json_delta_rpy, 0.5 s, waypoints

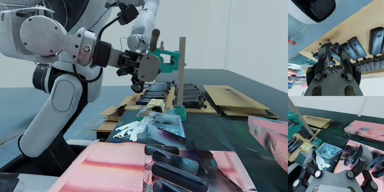R 352 -441 216, 88 38 -28, 39 -92 -1, 120. L 245 65 43, 0 0 -100, 51 86 0, 18. Camera 390 -927 268, -12 96 -25, 99 12 0

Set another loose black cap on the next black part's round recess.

{"left": {"position": {"x": -20.6, "y": -17.4, "z": 0.5}, "rotation": {"roll": -0.3, "pitch": 0.1, "yaw": 7.7}}}
